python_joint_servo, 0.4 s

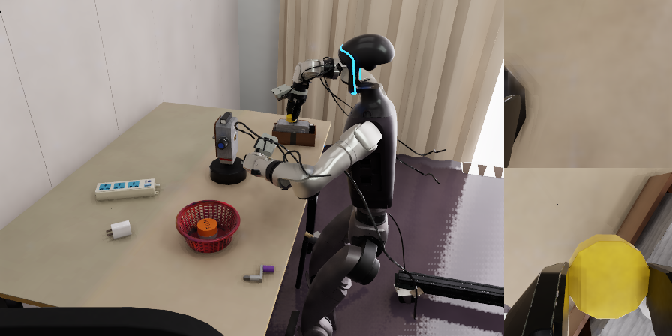R joints -83 -80 67 4 40 71 61, 297 -248 131, 17 13 -98, 65 -76 1, 36. L joints -54 63 -53 0 -42 0 -51, 283 57 97, 11 -85 -51, -98 0 -20, 81. Camera -97 1120 756, 32 -80 -51, -93 -37 0
right.servo_j([-1.454, -1.399, 1.165, 0.062, 0.693, 1.232, 1.071])
right.gripper.move(0.036)
left.servo_j([-0.934, 1.093, -0.930, 0.003, -0.736, -0.001, -0.888])
left.gripper.move(0.081)

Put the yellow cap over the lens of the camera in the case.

right.servo_j([-1.462, -1.460, 1.182, 0.249, 0.660, 1.170, 1.142])
right.gripper.move(0.000)
left.gripper.move(0.082)
